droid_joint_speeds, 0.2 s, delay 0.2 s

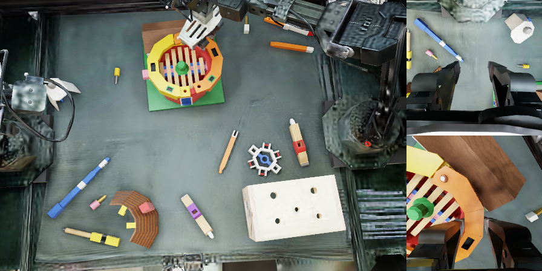R joints -32 26 -13 1 75 9, 247 -59 109, 1 1 -100, 76 -64 0, 28. L joints 0 -40 26 1 103 -2, 5 331 277, 1 -3 -100, 100 1 1, 38. Camera -191 -26 901, 23 -2 -97, -5 -100 0

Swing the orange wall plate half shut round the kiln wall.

[0.06, -0.02, 0.03, -0.01, 0.01, 0.47, 1.00, 0.00, 0.00, 0.00, 0.00, 0.00, 0.00, 0.38]
